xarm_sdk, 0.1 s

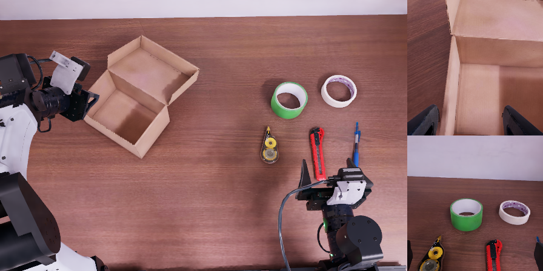R 235 -241 175, 99 0 -16, 1 -100 3, 94. L 435 295 143, 56 -39 -73, -53 -85 5, 50. Camera 31 27 897, 36 -1 -93, -2 -100 0
right.set_servo_cartesian([235.5, -240.6, 175.5, 170.4, -80.7, 9.9])
right.set_gripper_position(850)
left.set_servo_cartesian([435.1, 295.4, 143.5, 176.5, -42.9, -29.8])
left.set_gripper_position(451)

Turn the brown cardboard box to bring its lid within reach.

left.set_servo_cartesian([452.7, 304.8, 148.4, 179.5, -41.6, -33.9])
left.set_gripper_position(449)
